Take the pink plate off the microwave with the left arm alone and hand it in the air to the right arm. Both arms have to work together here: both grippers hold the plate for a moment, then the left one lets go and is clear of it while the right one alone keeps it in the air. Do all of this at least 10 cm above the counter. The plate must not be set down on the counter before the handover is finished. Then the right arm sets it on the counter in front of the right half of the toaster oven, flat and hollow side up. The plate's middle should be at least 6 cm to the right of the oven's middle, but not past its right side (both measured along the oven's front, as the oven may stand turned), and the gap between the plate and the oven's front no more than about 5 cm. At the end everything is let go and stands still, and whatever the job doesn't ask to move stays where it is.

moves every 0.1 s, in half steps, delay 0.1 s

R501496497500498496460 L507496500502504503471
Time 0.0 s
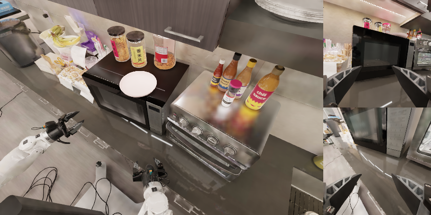C552 R478694315473547584596513524078e460651190 L384676371576487564564492423078e287692265

R500494496501494490460 L513490501505506508471
R498484489502488480463 L525478503511512514483
R498480485502486473482 L536470501517516520500
R498476482503484467493 L542464502520520523500
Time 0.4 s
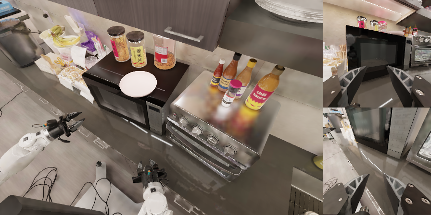C552 R478692314474549583596503529032e460648189 L388673371580491559559501419050e286692271

R495476482503482467500 L543464501520522523500
R496474483503482467500 L543462501521520525500
R498472482505482466500 L543466501521520525500
R498472482506482468500 L545464500521522525500
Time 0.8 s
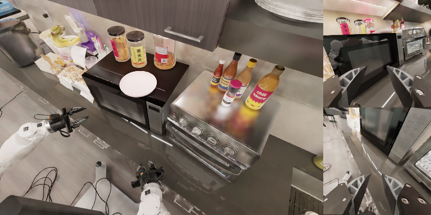C552 R477688310476554580589479541028e459647186 L397666371589498545544522413050e284691289

R498474482504484469500 L544466503519520526500
R498474482503484467500 L543464504521518525480
R496472483505482466500 L543464504522518524480
R496474483505482466500 L543466504523516525488
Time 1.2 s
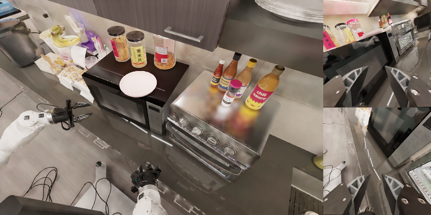C552 R477683306479558579575458551028e456649184 L406659371594510532526541412037e285686309

R498476482504482469500 L542464502523514525500
R498474482504484469500 L540462500523514525500
R500474481503484467500 L542462502524512527500
R495474482505482466500 L541462505524512527500
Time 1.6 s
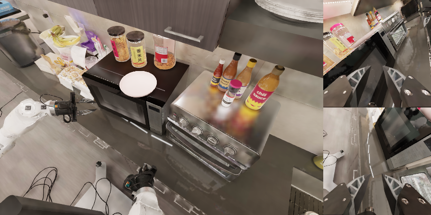C552 R477678303483561578556441558028e454651182 L415652371594523525507558419031e290677328

R498474482505482466500 L542462502523514525500
R497476481503484467500 L542462506523510525491
R498474482503484467500 L545462507523508525491
R498474482503482467500 L551460505523506528495
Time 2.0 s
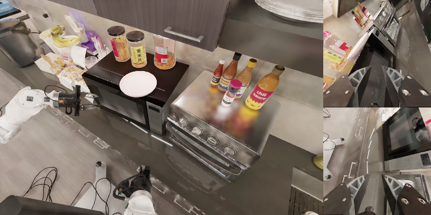C552 R476673299488563577532429563028e451654180 L424644371590537522488571431025e300663342

R500476481503484467500 L556460509523502528500
R498478482504486469500 L556458509522500527500
R498480485503486475500 L550466508518498524500
R500486488501490483500 L536474508514498517500
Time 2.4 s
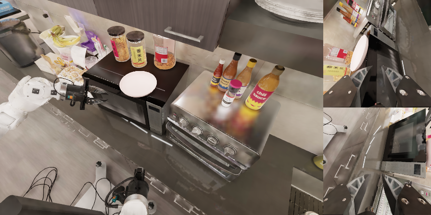C552 R476668296493563577507423564028e448656179 L435637373582551527471577443023e315647352

R501490494502496489500 L528480506511498514500
R500494496503498493500 L526482507510498512500
R501494497501498494500 L525482503509500511500
R501496497 L518486505506500510500
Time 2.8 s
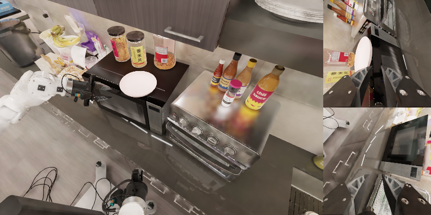C552 R476667294495563578499422563028e447657179 L441633373576556532464578449023e324637354

R501496497500498496500 L514490503505500508500
R501496497 L511492502506498506500
L511494502505500504500
L513492501503500505500
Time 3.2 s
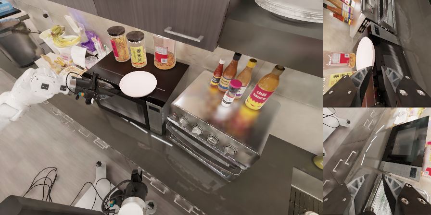C552 R476666294495563577497423563028e447657179 L444631374573559535460578452023e328632354

L511490502504498507500
L510492501503500505500
L506496501
hold
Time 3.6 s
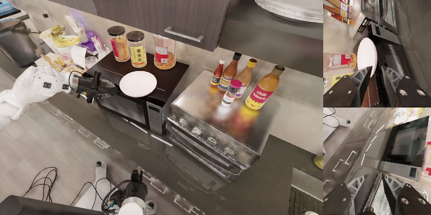C552 R476666294496563577497423563028e447657179 L446629374571561536457578453023e331629353

hold
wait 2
L509506504
L520514509
L527520513
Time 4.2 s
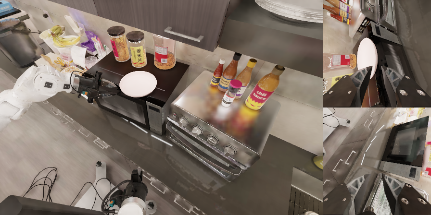C552 R476666294496563577497422563028e447657179 L447630375571561536457578454023e332629353

L527522513
L522520512
L518516510
L514514507
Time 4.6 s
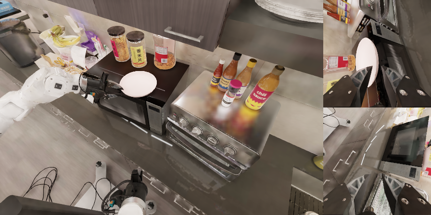C552 R476666294496563577497422563028e447657179 L452633377571561536457578454023e336630352

L512512507
L510510508
L512510507
L513510506
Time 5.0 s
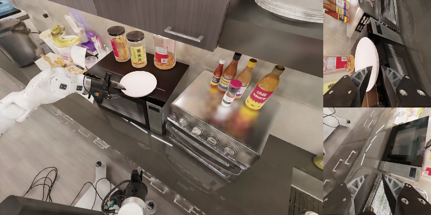C552 R476666294496563577497422563028e447657179 L455635378571561536457578454023e338631352

L508510505
L504506502
L501504502
hold
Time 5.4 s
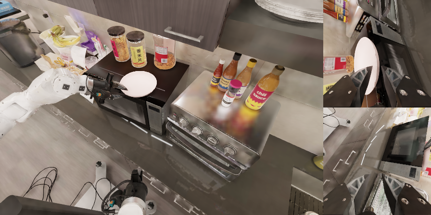C552 R476666294496563577497422563028e447657179 L456636379571561536457578454023e339631351

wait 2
L501502502500500500477
L500502500500500500477
L500500500500500500490
L500500500500498500495
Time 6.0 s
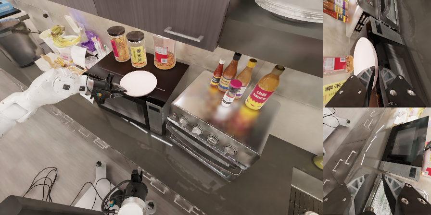C552 R476666294496563577497422563028e447657179 L456636379571561536457577454006e339632351

L500500500500498500495
L500500500502500499495
hold
hold
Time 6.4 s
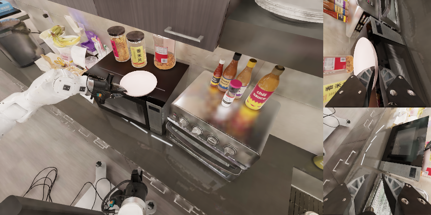C552 R476666294496563577497422563028e447657179 L456636379571561536457578454006e339632351

hold
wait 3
L494492499501502502495
L492484495501506502495
L484468479501512502495
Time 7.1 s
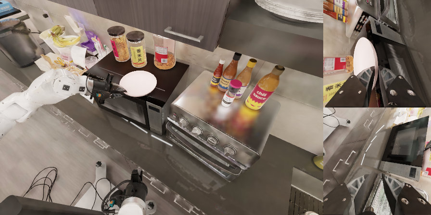C552 R476666294496563577497422563028e447657179 L456636379571561536456578455006e338631352

L477462465500518500495
L474464448502520499495
L474476436500520500495
L482482438500518500495
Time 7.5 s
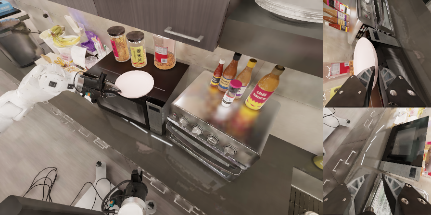C552 R476666294496563577497422563028e447657179 L451630371574561528451578461006e334630353

L481492441500516500495
L480500432500518500495e473494506
L479500426500518500495e472490504
L485496450501512502495
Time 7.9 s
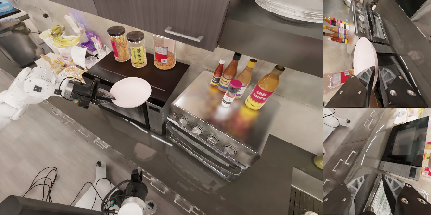C552 R476666294496563577497422563028e447657179 L447629358577561518446578467006e330630353

L486498448500512500495
L482500435500514500495
L480502425500518500495
L487500449500512500495
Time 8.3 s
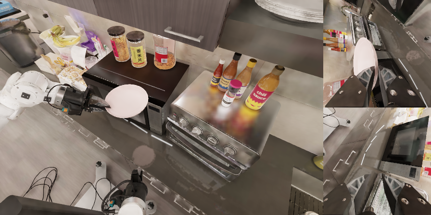C552 R476666294496563577497422563028e447657179 L444629346578561511443578473006e327630354

L491512453500510500495e487496501
L493524440500512500495e487502501
L494526442500512500495
L504538455498508501495
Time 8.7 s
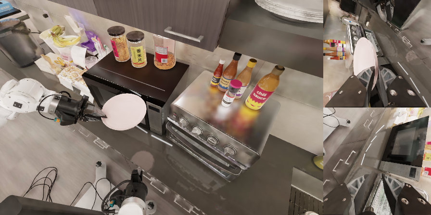C552 R476666294496563577497422563028e447657179 L442632335579561505442578478006e325631354

L514554463498506501495
L517560460500506500495
L519560467
L521562470
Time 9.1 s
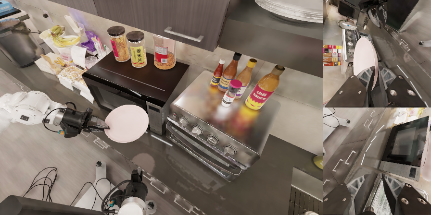C552 R476666294496563577497422563028e447657179 L445642328580561502441578480006e326636354

L522566472
L515546479498502501495
L516544480
L522552479500502500495
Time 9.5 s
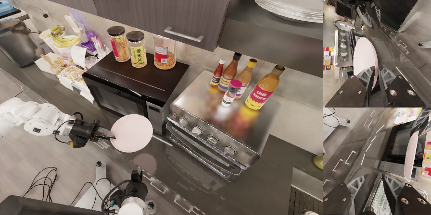C552 R476666294496563577497422563028e447657179 L448653324580561501441578480006e328642352

L523566473
L517546482
L514538484
L513534487500502500495
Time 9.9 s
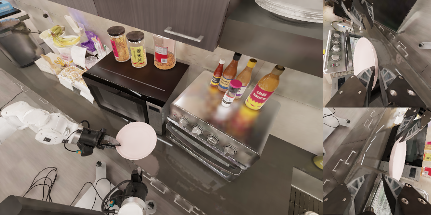C552 R476666294496563577497422563028e447657179 L452664320579561500440578481006e331647351

L512534485
L511524491
L508520490
L507516493
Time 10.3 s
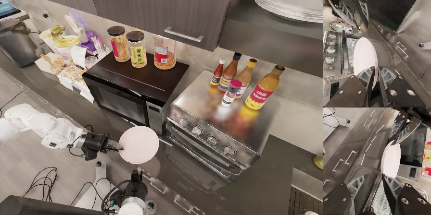C552 R476666294496563577497422563028e447657179 L454670318579561500440578482006e332650350

L506514494
L506514494
L506514494
L506514494
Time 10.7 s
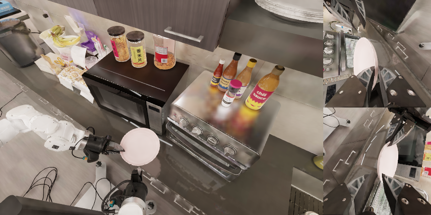C552 R476666294496563577497422563028e447657179 L455672317579561500440578482006e333651349

L505510497
L502504496
hold
hold
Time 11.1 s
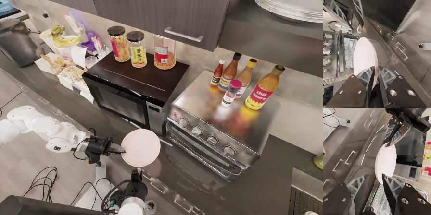C552 R476666294496563577497422563028e447657179 L456674316579561500440578481006e334652349

hold
R498508511
R498518523501500502500
R493524530
R495526529
R496522524501498502500
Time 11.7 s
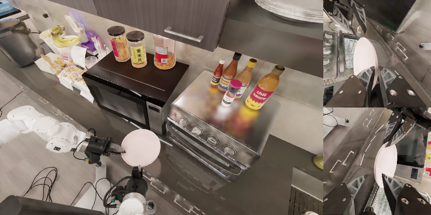C552 R475669298496562578497422562028e449656179 L456674316579561500440578481006e334652349

R497518518
R498514515
R499512513
R500512512
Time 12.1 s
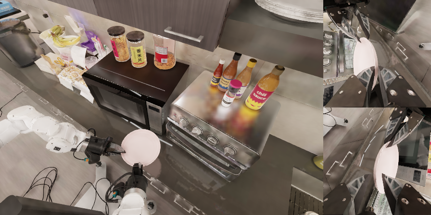C552 R475672302494562578497421562028e450655180 L456674316579561499440578481006e334652349

R500512512
R499510513
R499508510501502502500
R500506504501500502471
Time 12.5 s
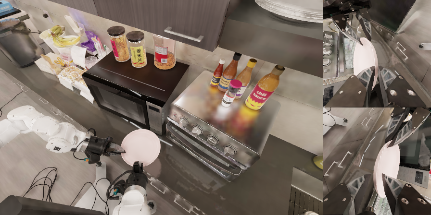C552 R474674304495562579497421562028e452654181 L456674316579561499440578481006e334652349

R499504503500500500471
R501502502500500500485
R500502500500500500493
R500502500500500500493
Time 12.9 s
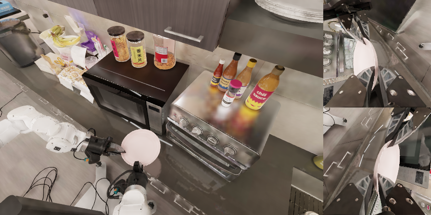C552 R474674305494561579497421561007e452654181 L456674316579561500440578481006e334652349

R500502500500500500493
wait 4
L500500500500502500525
L500498500500502500525
L494494502500500500518
L488492503
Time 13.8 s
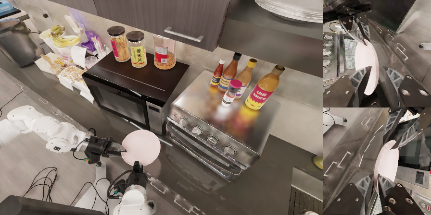C552 R474675305495561579497421561006e452654181 L456674316579561499440578482028e333651349

L472482504500498500521
L459472503498498501521
L442456502500500500512
L430446502
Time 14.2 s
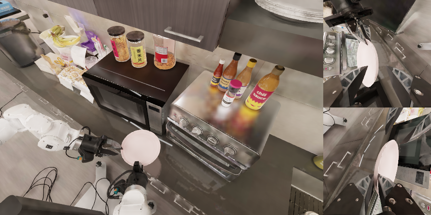C552 R474675305495561579497421561006e452654181 L449669316579561499440578481049e329650350

L440454503
L455466500
L476484499
L491494501
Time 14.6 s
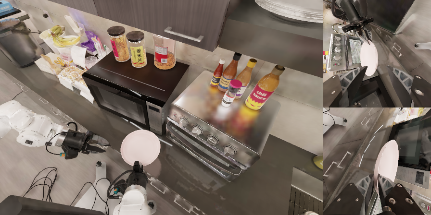C552 R474675305494561579497421561006e452654181 L439661316579561499440578482049e321646352

hold
L499502503
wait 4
R520508490501502497494
R536518479504502495494
R553526471504508495494
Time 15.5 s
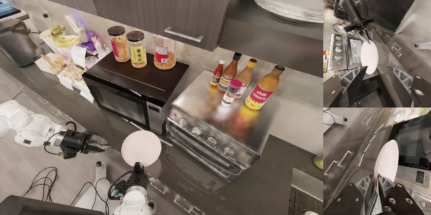C552 R476676303495561579496421561006e450655180 L439660316579561499440578482049e321646352

R559530467503512498494
R560528464502514499494
R538518478500508500494
R536516479500510500494
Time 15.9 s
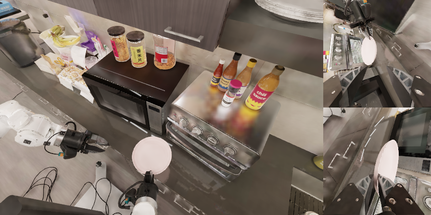C552 R487681297502560580499420560006e446659178 L439660316579561499440578482049e321646352

R548522472499516498494
R559530462500520500494
R537518476500512500494
R537520476500514500494
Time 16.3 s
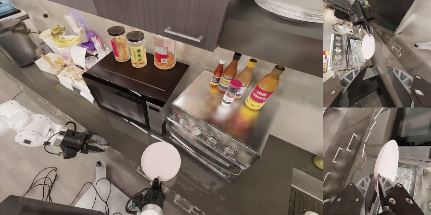C552 R496686292511560579505420560006e443661177 L438660316579561499440578482049e321646352

R551524472500520500494
R560530464498524501494
R534520478498514501494
R534522478498514501494
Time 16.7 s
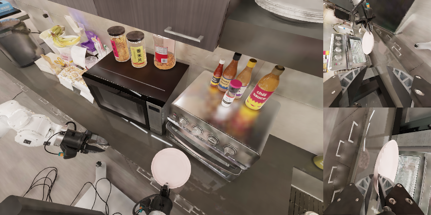C552 R506690286521561577513420559006e441663177 L438660316579561499440578482049e320646352

R549528473500522500494
R558532468498526501494
R554530470498524501494
R557530471500524500494
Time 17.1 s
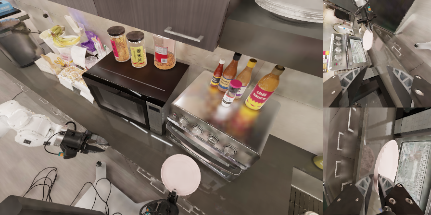C552 R516695280532561572522421557006e440665177 L438660316579561499440578482049e320646352

R552530474500522500494
R550530475500514500494
R550528475500506500494
R550526475498504501494
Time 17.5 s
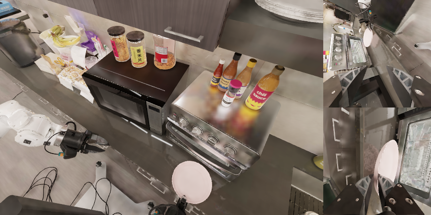C552 R527702275541561567529421554006e440665178 L438660316579561499440578482049e320646352

R539516482
R529514489
R522516493
R520516494
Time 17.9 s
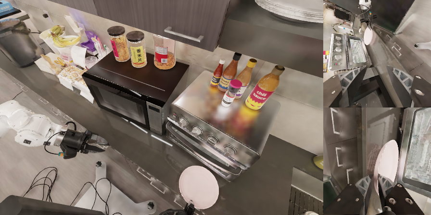C552 R534706271542562566531421554006e443664179 L438660316579561499440578482049e320646352

R517512496
R515508498
R512508497
R507504500
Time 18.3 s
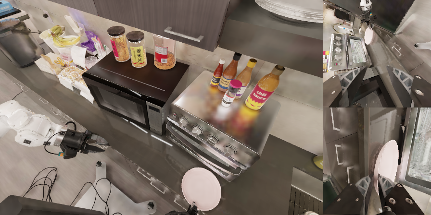C552 R537708270542562566531421554006e445664180 L438660316579561499440578482049e320646352

R506506501
R507508503
R508510502
R504504502
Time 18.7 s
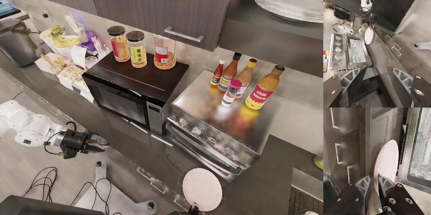C552 R538710269542562566531421554006e445664181 L438660316579561499440578482049e320646352

hold
hold
hold
R501498502499500498514
R501496502499500498512
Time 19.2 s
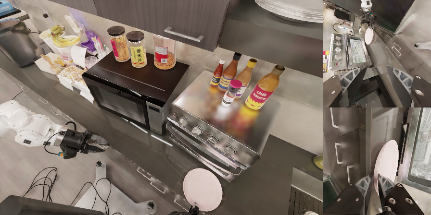C552 R539710269542562566531421554007e446664181 L438660316579561499440578482049e320646352

R496494498500500500509
R494490490
R485480476500500500532
R477470467500500500532
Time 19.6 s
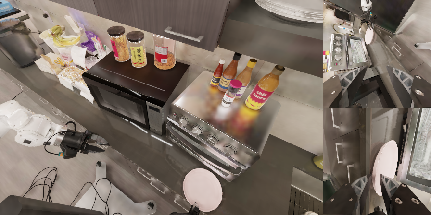C552 R538709268542562566530422554023e444664180 L438660316579561499440578482049e320646352

R469454451502500499520
R462444441502500499505
R468452447
R477462460
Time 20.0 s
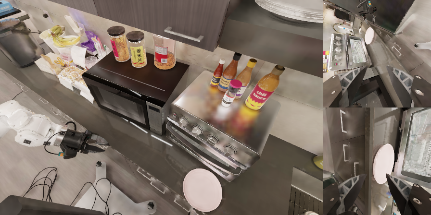C552 R532700258542562566530421554049e437664175 L438660316579561499440578482049e320646352

R489482479
R496494493
hold
hold
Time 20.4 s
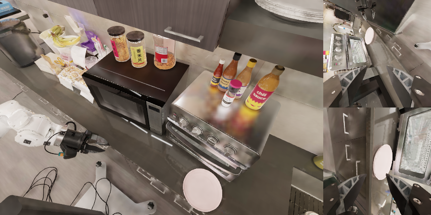C552 R529696255543561566530421554049e433664172 L438660316579561499440578482049e320646352

hold
hold
hold
hold
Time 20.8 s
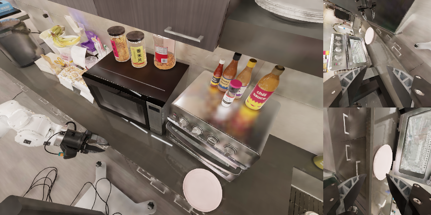C552 R529696255542562566530421554049e433664172 L438660316579561499440578482049e320646352

hold
hold
hold
hold
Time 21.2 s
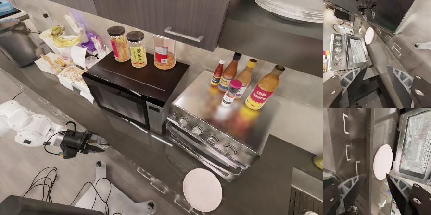C552 R529696255542562566530421554049e433664172 L438660316579561499440578482049e320646352

hold
hold
hold
hold
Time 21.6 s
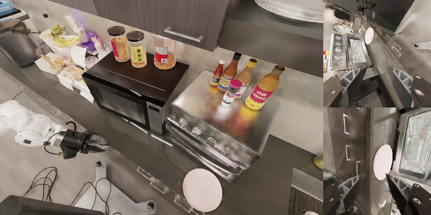C552 R529696255542562566530421554049e433664172 L438660316579561499440578482049e320646352

done
